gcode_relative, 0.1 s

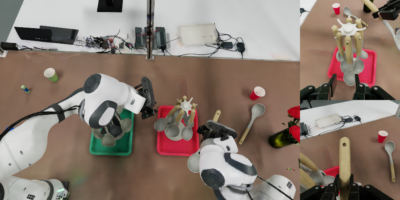R 306 -309 382, 69 -26 -68, -37 -93 -1, 21. L 367 -34 447, 13 -58 -81, -98 -18 -2, 37. Camera 25 -16 1267, 42 0 -91, 4 -100 2

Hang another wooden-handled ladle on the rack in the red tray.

T1 G91 G1 X-6.8 Y21.1 Z2.1 A-0.2 B-1.0 C5.2 S0.1
T2 G91 G1 X0.0 Y0.0 Z0.0 A0.0 B0.0 C0.0 S37.0
